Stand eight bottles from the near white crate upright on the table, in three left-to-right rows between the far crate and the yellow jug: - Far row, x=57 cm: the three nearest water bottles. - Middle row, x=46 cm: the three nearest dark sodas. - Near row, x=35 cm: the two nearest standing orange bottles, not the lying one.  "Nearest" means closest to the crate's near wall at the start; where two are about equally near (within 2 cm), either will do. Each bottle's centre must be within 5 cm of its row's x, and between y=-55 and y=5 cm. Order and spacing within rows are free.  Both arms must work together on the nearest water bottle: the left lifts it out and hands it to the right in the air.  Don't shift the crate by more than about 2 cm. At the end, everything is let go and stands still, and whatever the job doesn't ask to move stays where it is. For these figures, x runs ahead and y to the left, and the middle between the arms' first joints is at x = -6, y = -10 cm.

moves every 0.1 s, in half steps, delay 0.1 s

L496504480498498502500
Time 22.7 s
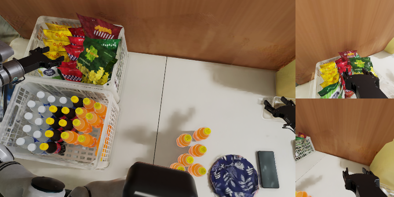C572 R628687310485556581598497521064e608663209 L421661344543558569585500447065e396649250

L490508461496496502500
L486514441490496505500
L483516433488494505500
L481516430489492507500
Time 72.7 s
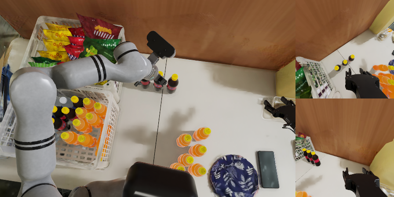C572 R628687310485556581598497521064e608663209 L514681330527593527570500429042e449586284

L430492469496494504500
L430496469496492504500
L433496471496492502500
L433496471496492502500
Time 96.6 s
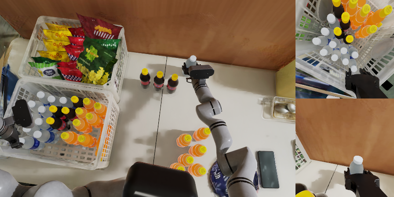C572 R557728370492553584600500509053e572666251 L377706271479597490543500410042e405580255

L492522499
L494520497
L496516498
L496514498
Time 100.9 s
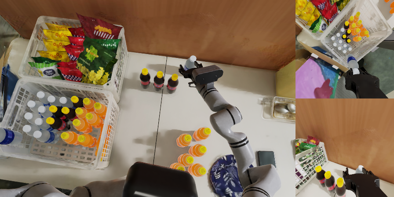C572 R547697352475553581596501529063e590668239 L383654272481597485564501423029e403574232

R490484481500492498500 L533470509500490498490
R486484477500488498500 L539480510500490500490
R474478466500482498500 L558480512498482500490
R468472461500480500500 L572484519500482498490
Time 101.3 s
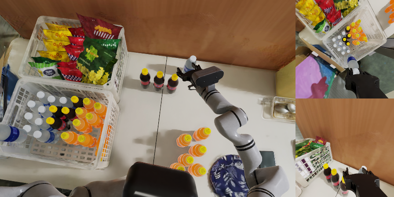C572 R544693348469553579593500537063e594666239 L391650274483597483571501430029e404574236

R468478459500480498500 L572492517500480500490
R467480457500480498500 L572496515498480500490
R467480457498480500500 L572498515498482498490
R467480457498478500500 L572498517498480498490
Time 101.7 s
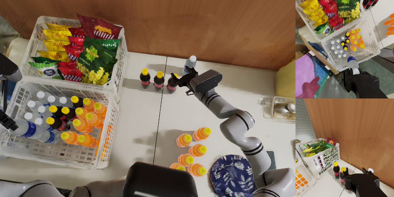C572 R535687338456552573586501551063e600662238 L407648278486597480583500444029e407573244

R466480459500478498500 L572498519500478500490
R464478460500478498500e512486503 L572498517500480500490
R462478460500478498500 L572498517500482498490
R462476460500480500500 L574500516500480498490e538486532
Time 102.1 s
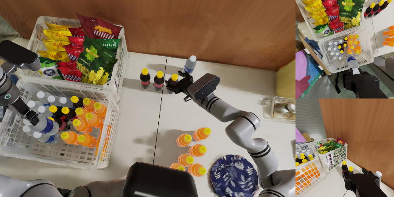C572 R527683330445553565577500564063e603658238 L421648281490597478591500459029e411572251

R462476460500478500500 L574500518500480500490e542486532
R464476460500478500500 L576496520500480500490
R464476460500480500500 L576498520500480498490
R463476458500480498500 L572498517500480500490
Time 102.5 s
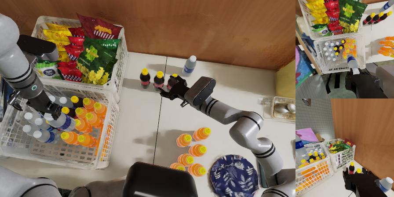C572 R519678321436553556566501575063e605655240 L436648285494597477597500475029e418570257

R464476460502480498500 L572498517500482500490
R462476460502480498500 L574498516500484498490
R462478460500482500500 L574500516500482498490
R462474460500482500500 L574500516500482498490
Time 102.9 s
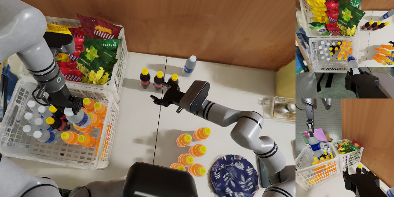C572 R511673313429553547555501583063e605653242 L450648289497597476600500490029e426570263

R464476460500484498500 L574498516500484500490
R464476460502484498500 L574498516500486500490
R461476458502484500500 L574500516498486498490
R462476460500488500500 L574500514498488498490
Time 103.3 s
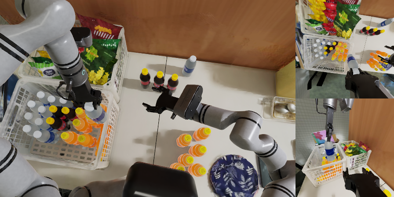C572 R504669305424553539546500589063e604650246 L465648293501597476600500503029e435570268

R464478462500492500500 L570500513500490500490
R477486476502494498500 L545498505
R482490480 L537498504498498500490
R482490480e487502511 L537498506
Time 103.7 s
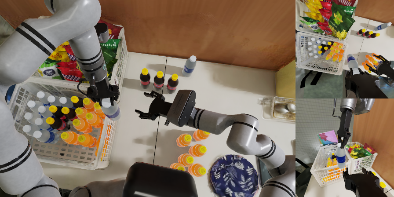C572 R499665300423553536543501590063e603649249 L474648295502597476600500508029e443572272

R482490480e485504512 L539500506
R484492486 L530498503
R489494491 L518498500
R491494491 L512498499
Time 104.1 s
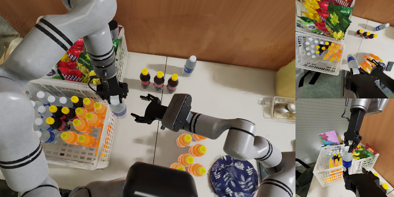C572 R496663296423553536543501590063e600649251 L481648296502597476600500509029e449573274

R491496489 L506498499
R489496489 L506498499
R489496489 L506498497
R489496489 L508498497e507494493
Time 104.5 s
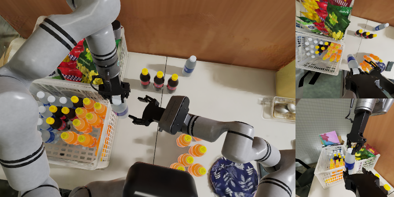C572 R494662294423553536543501590063e599648252 L482648297502597476600501509029e450574275

R491496489 L508496499
R493498493 L508496501
R498500496 L504498498
hold
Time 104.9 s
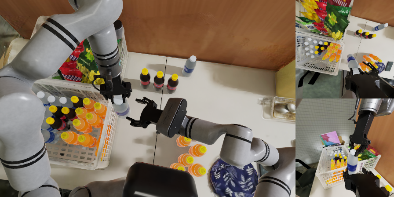C572 R492661293423553536543500590063e598648254 L483648297502597476600500509029e451574274

hold
hold
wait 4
R481500506
R465500512
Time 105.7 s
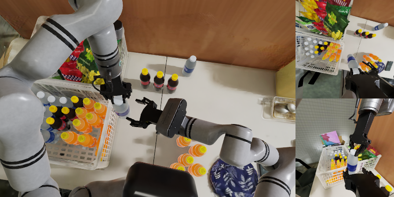C572 R491662293423553536543500590063e597647255 L483648296502597476600500509029e451573274

R471498509
R477500508
R477502508
R477500508
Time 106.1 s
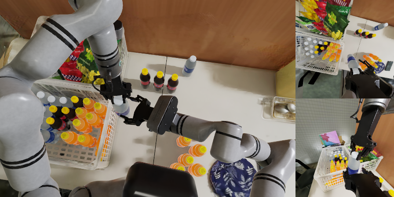C572 R486662295424553536542500591063e593647258 L483648296502597476600500509029e451573274

R481498506
R483498506
R482498504
R484500506
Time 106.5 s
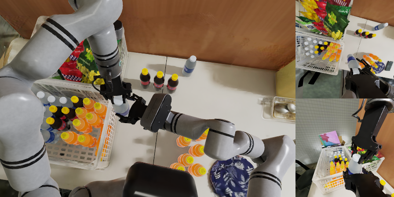C572 R483662296423553536542500591063e589647260 L483648296502597476600500509029e451573274

R484500506
R490498503
R494498501
hold
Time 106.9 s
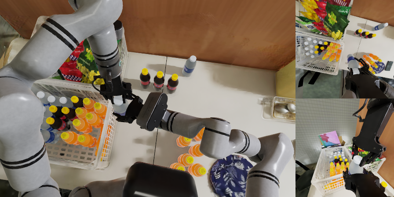C572 R481662296423553536542500591063e588647261 L483648296502597476600500509029e451573274

hold
hold
R498498502500500502460
R498498502500500502460
R500500502500500500460
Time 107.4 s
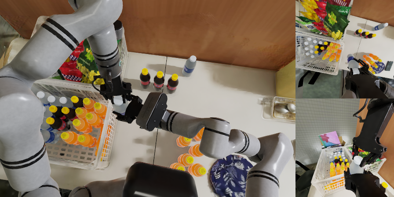C572 R481662296423553536542500591054e588647261 L483648296502597476600500509029e451573274

R500500502500500500460
R502500502500500500460
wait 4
L500500500500500500514
L500500500500500500514
